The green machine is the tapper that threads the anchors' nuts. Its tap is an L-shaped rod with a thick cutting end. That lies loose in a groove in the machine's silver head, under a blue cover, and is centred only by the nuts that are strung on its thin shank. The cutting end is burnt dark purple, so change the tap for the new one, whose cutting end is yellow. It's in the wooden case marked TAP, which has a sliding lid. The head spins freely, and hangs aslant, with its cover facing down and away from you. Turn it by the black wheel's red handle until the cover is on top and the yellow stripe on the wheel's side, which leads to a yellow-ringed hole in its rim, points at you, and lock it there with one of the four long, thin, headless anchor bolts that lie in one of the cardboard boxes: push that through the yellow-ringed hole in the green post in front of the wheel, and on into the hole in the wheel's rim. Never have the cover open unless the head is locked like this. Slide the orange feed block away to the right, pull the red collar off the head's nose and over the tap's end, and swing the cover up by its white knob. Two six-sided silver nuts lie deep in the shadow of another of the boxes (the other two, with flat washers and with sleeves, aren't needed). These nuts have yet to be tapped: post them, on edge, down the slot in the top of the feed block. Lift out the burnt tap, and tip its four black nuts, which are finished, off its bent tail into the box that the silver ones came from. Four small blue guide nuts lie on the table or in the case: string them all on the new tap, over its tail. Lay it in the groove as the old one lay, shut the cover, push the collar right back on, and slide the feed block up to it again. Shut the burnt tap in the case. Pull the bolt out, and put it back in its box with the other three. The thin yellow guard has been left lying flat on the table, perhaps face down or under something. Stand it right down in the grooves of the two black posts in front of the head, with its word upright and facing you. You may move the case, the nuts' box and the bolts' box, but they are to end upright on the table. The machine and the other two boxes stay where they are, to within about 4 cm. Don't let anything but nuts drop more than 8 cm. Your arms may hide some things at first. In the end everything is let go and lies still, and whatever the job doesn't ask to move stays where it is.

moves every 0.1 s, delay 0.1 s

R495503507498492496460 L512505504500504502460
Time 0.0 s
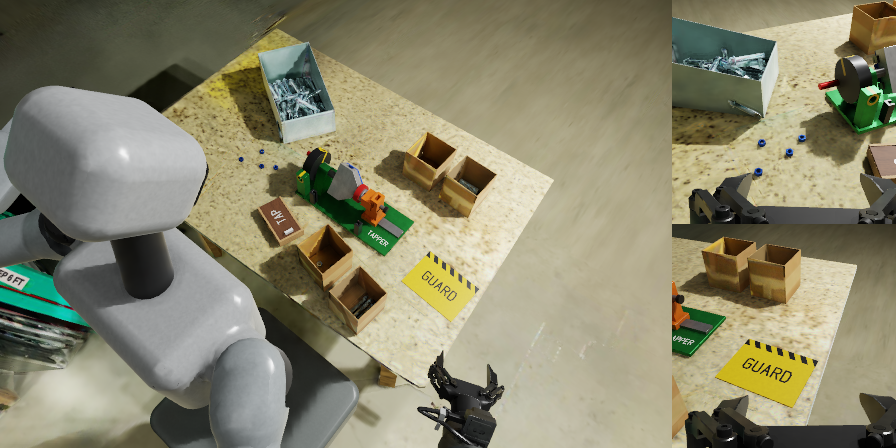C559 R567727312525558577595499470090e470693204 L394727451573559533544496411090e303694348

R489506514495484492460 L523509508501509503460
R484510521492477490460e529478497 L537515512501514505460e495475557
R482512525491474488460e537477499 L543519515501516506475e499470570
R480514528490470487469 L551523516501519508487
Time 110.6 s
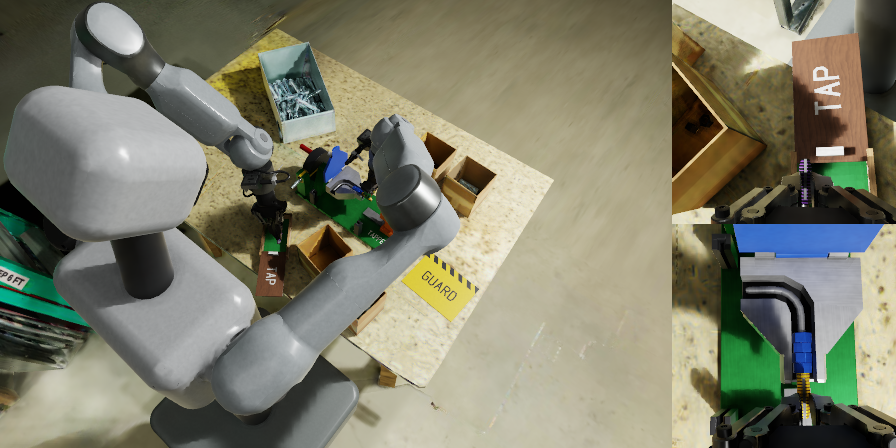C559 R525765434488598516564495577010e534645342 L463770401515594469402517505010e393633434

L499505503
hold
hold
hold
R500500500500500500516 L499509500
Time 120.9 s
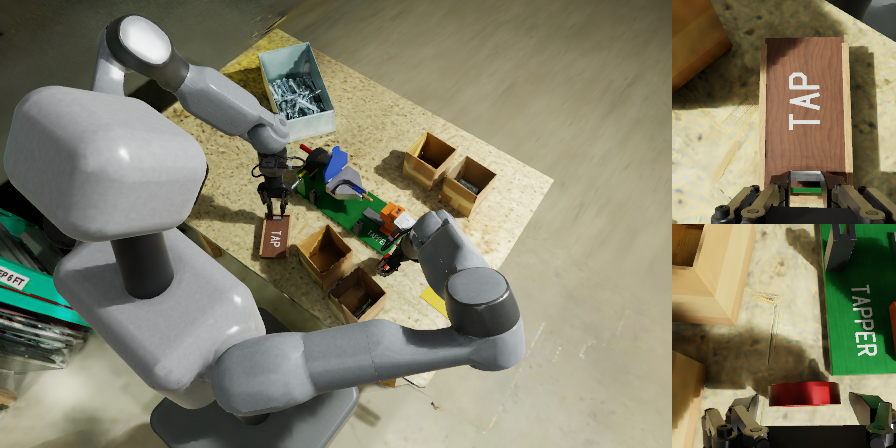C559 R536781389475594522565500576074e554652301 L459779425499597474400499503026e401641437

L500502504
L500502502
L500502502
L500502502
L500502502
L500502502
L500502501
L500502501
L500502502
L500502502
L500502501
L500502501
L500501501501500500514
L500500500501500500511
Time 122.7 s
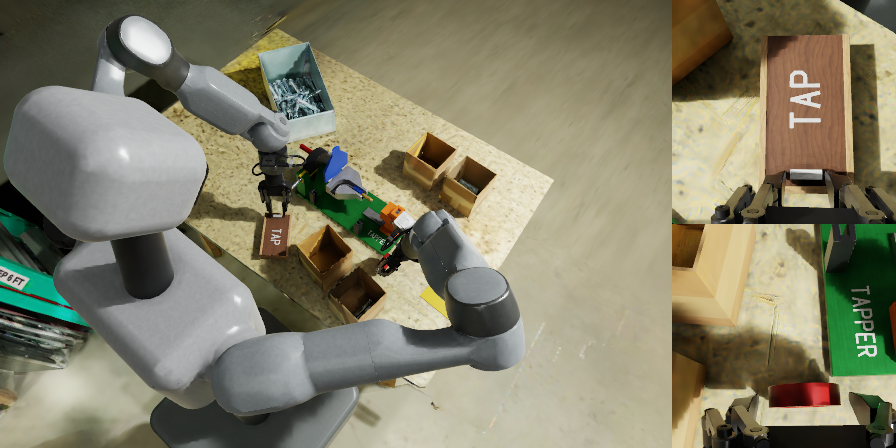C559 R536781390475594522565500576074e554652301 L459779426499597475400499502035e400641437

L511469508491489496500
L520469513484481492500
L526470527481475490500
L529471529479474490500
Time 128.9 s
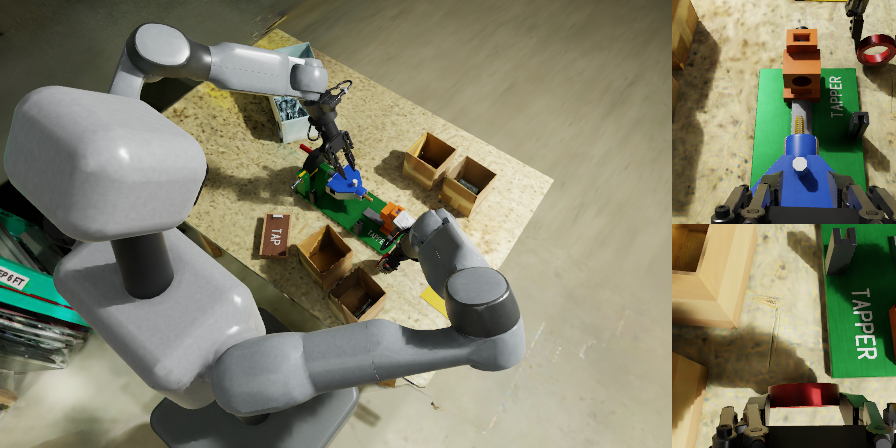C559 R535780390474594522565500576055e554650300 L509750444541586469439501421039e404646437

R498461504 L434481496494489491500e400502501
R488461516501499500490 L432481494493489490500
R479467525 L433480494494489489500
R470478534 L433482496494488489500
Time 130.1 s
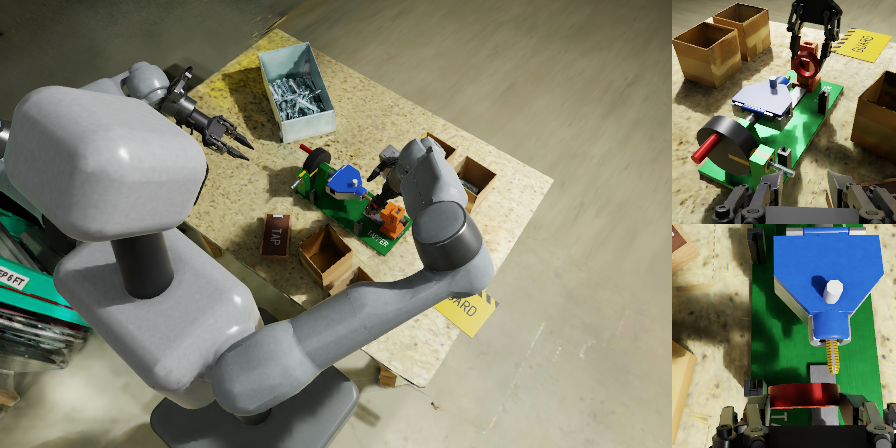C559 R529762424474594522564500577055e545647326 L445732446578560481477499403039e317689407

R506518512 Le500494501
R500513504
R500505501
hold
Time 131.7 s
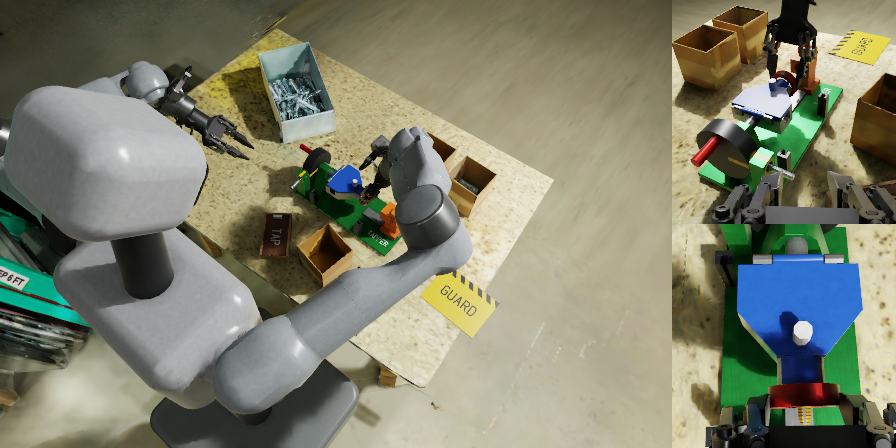C559 R524767435474594522564500577055e541652337 L446731446578560481477499403039e317687407

R488500510
R490500509
R494500506
R497500503
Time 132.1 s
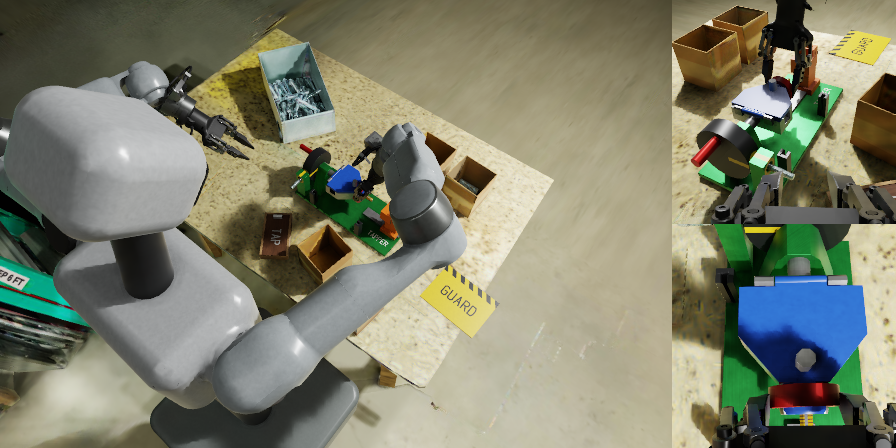C559 R520767438474594522564500577055e539653340 L446731446578560481477499403039e317687407

hold
hold
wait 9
R499500501500500500515
R499500501500500500515
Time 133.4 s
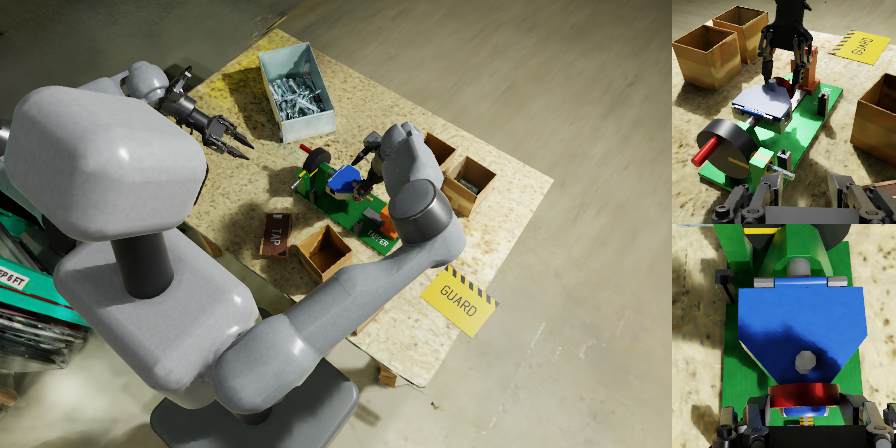C559 R520767439474594522564500577055e539653340 L446731446578560481477499403039e317687407

R499500501500500500514
R500501499500500500505
hold
hold
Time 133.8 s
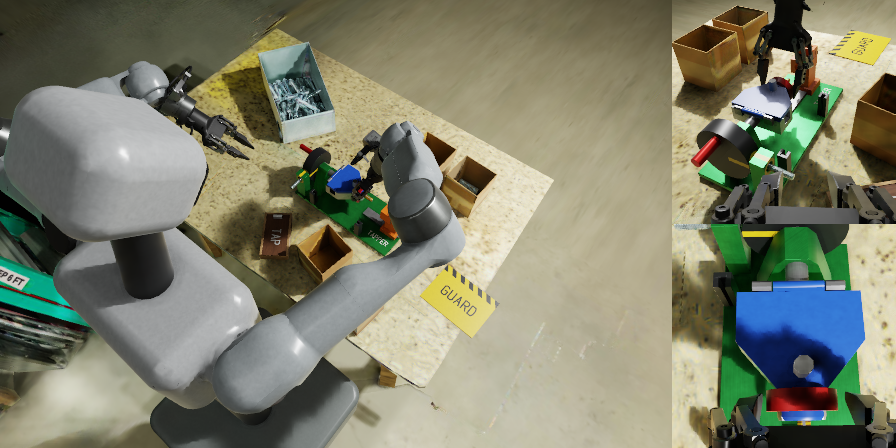C559 R519767439474594522564499577069e539653340 L446731446578560481477499403039e317687407

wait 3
R503490497
R506480495
R515469490501501501500
R522465484502501502500
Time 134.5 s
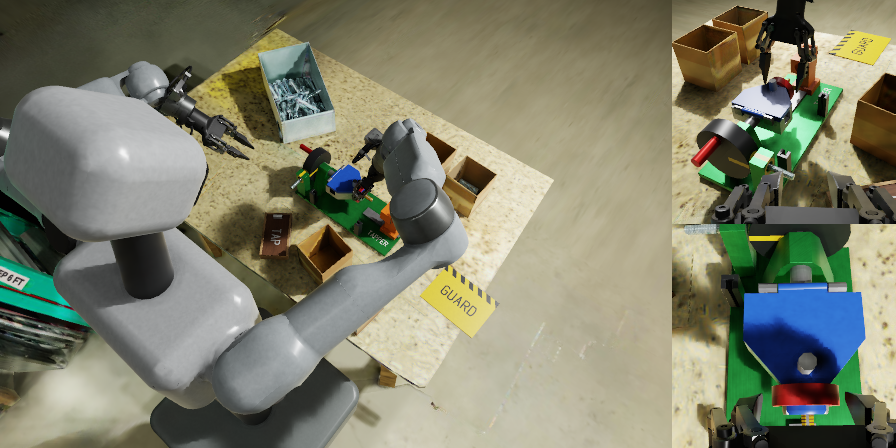C559 R520762437473594522564500577069e540651337 L446731446578560481477499403039e317687407

R536473472506501505500
R546483462509500508500
R554495455508501510500
R554500459507502511500
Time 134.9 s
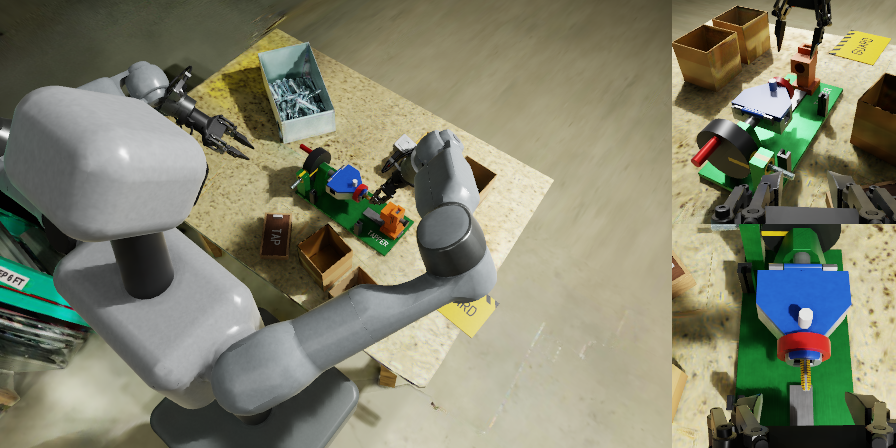C559 R532753426464589529562499578069e547648322 L446731446578560481477499403039e317687407

R540511472505503508500
R527521483504503505500
R507521495502501503500e506520495
R498519503e503515502
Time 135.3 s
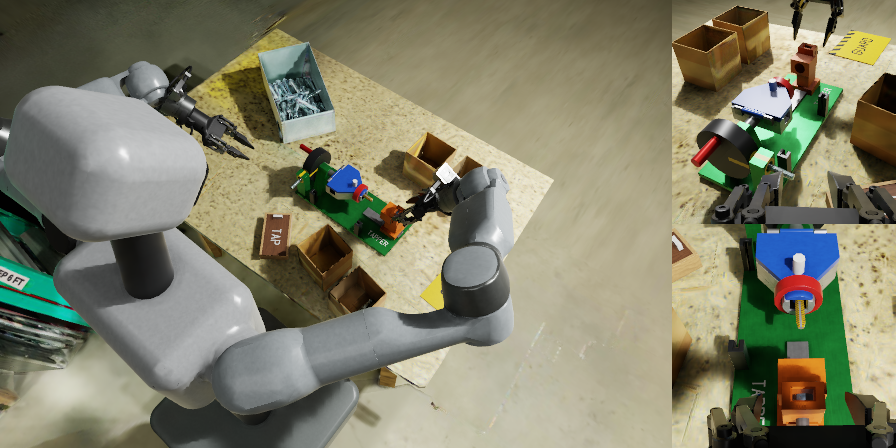C559 R545757417456582536564500577069e553655310 L446731446578560481477499403039e317687407

R495509506
R498504503
hold
hold
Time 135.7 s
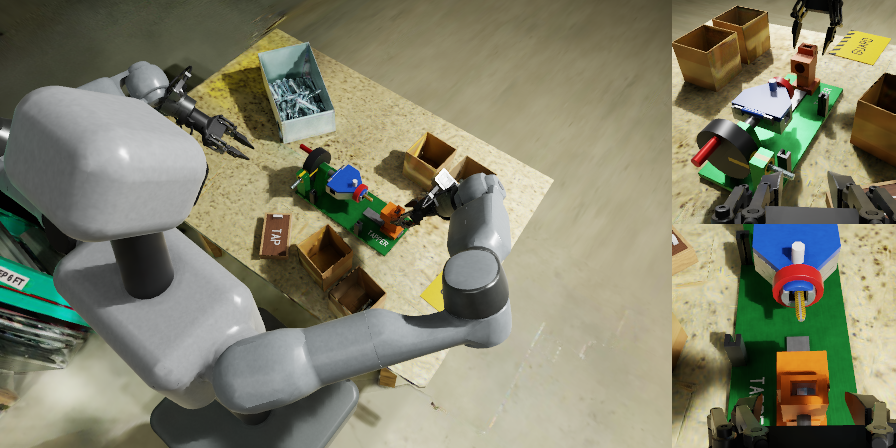C559 R544761417456582537564500577069e554658310 L446731446578560481477499403039e317687407

hold
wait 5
R500500500500500500460
R500500500500500500460
R500500500500500500460
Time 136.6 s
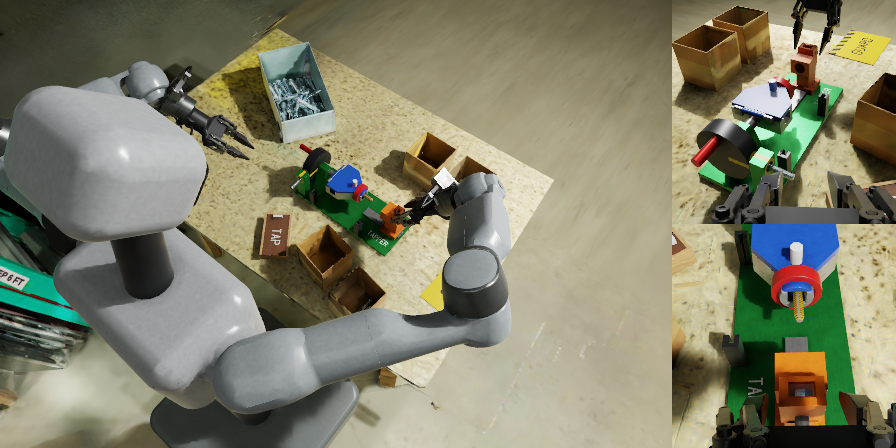C559 R544761418456582537564500577050e554658311 L446731446578560481477499403039e317687407

R500500500500500500460
R501500501500501499464
R501500501500501499464
R501500500500500500464
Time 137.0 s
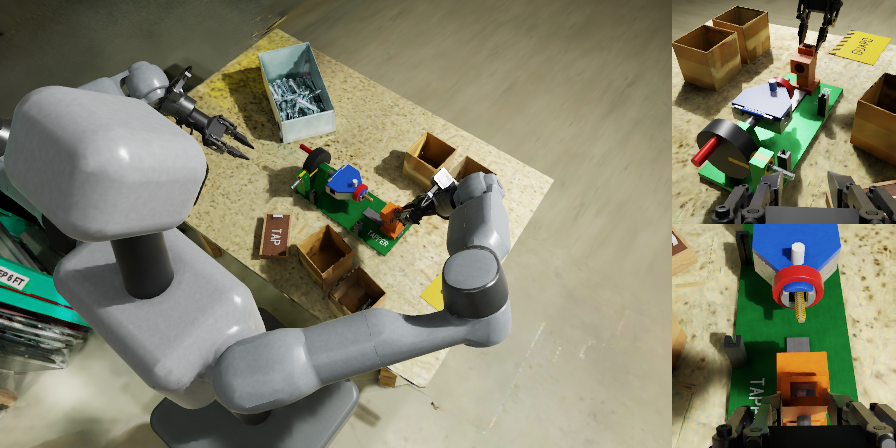C559 R544761418456582536564500577036e554658311 L446731446578560481477499403039e317687407

hold
hold
hold
hold
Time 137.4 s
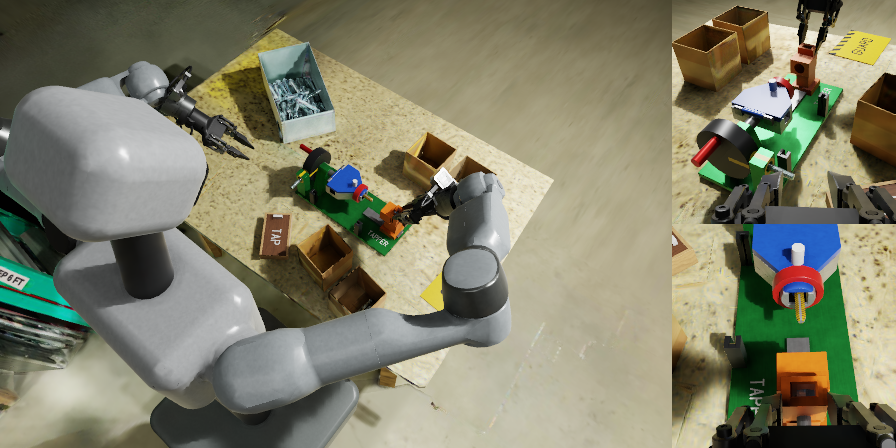C559 R544761418456582536564501577036e554658311 L446731446578560481477499403039e317687407

R494500506
R487499512
R478499519
R474499523
R476499521
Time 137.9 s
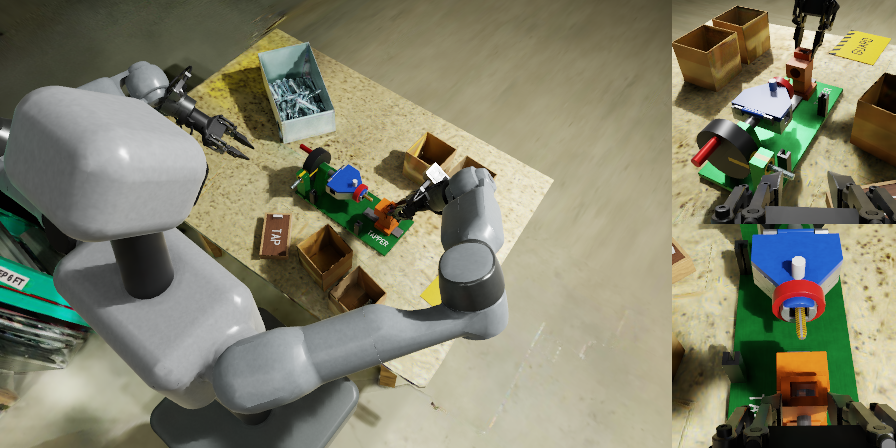C559 R539761422456582536564501577036e553658314 L446731446578560481477499403039e317687407

R479499518
R484499514
R486499513
R491499508
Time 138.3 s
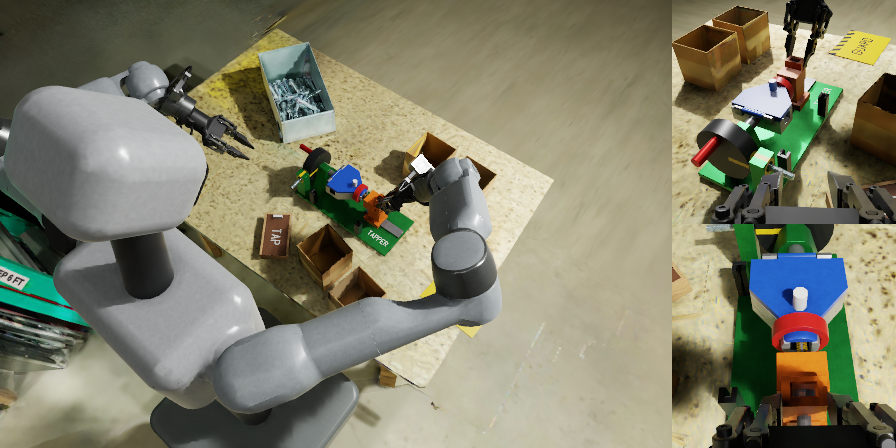C559 R532761428456582536564501577036e552658318 L446731446578560481477499403039e317687407

R495499504
R498499502
R498499502
R498499502
R498499502
R498499502
R498499502
R498499502
R498499502
R498499502
R498499502
R498499502
R499499501501501500514
R500500501501501500510
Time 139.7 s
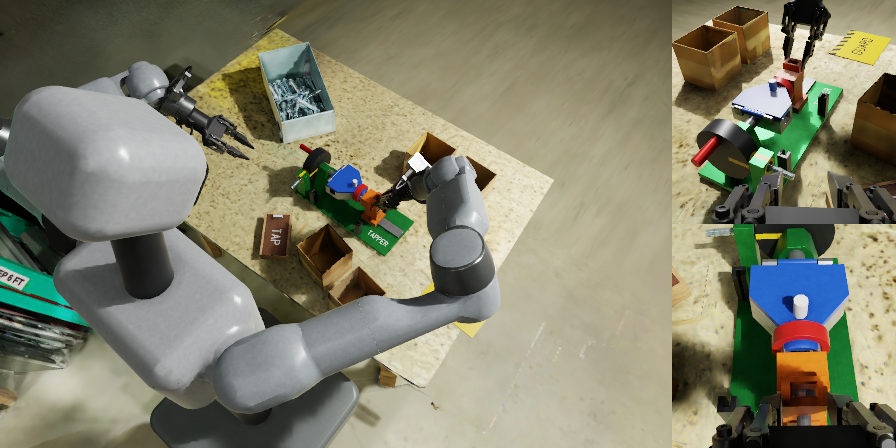C559 R531761429456582536564501577036e551658320 L446731446578560481477499403039e317687407

R500500501500500500508
R498499498
R501489494
R505478491
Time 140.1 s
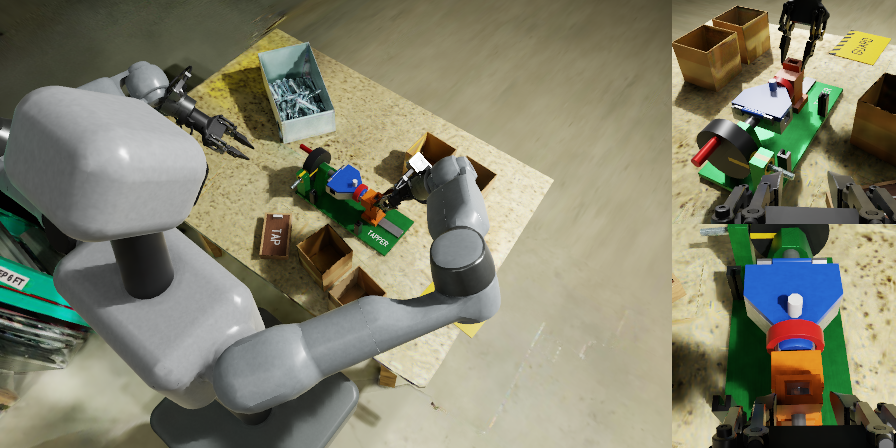C559 R532760429457582537565500576045e551658319 L446731446578560481477499403039e317687407

R487474494497509510500
R466476498495516520500
R443486499494520525500
R435494500493524525500
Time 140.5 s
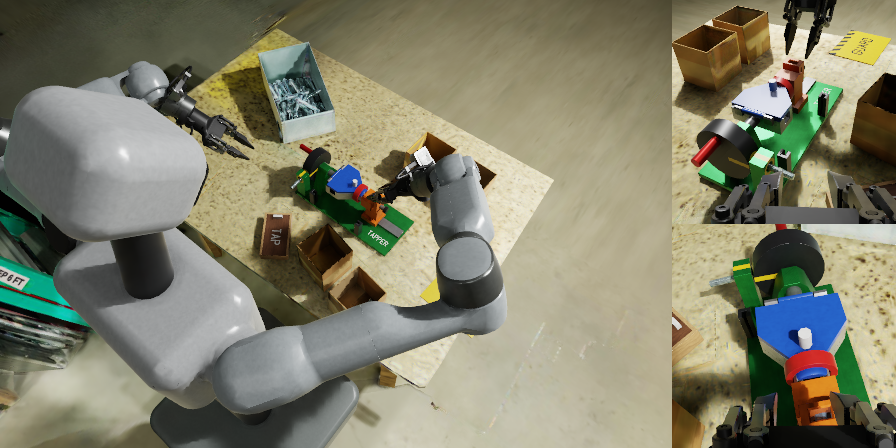C559 R525751429449576541575515564045e553657314 L446731446578560481477499403039e317687407

R428502498490524526500
R430504500489524525500
R439507504485523525500
R445508506483521525500
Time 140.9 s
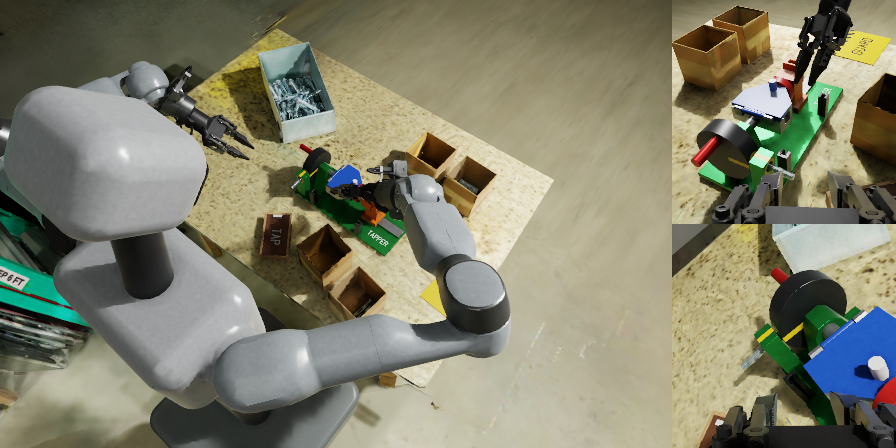C559 R501751432443564552582550528045e555664309 L446731446578560481477499403039e317687407

R455510513481520523500e494508526
R458512516480518523500e492506532
R468514519479516521500
R474515519479515520500
